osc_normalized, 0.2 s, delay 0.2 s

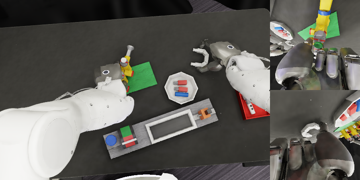R 579 -292 13, 10 32 -94, -96 29 0, 80, tips -60 -52 202, -58 -145 199, -28 -76 99, -8 -78 92, 10 -84 81. L 515 32 70, 9 -14 -99, 90 43 2, 29, tips -44 81 199, -43 121 200, -19 77 101, 2 79 94, 19 86 84. Camera 241 7 956, 25 -2 -97, -10 -100 0

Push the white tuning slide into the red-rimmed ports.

[0.001, -0.003, -0.007, 0.000, 0.000, 0.000, -0.74, 0.000, 0.000, 0.000, 0.000, 0.000, 0.000, 0.000, 0.000, 0.000, 0.000, 0.000, 0.000, 0.000, 0.000, 0.000, 0.000, 0.000, 0.000, 0.000, 0.000, 0.000, 1.00, 0.000, 0.000, 0.000, 0.000, 0.000, 0.000, 0.000, 0.000, 0.000, 0.000, 0.000, 0.000, 0.000, 0.000, 0.000]
